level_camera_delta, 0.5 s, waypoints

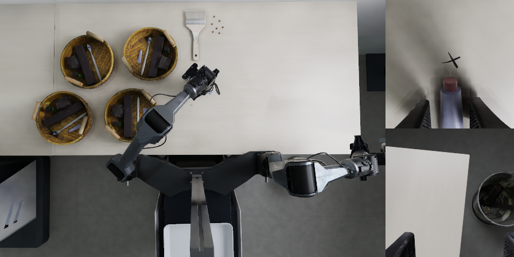R 634 984 -64, 46 88 7, 11 3 -99, 56. L 43 1131 233, 2 100 2, 66 -3 75, 25. Camera 1146, -1 100 4, 100 1 0

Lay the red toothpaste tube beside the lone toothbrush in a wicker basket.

R500500500500500500501 L500502500500500500488
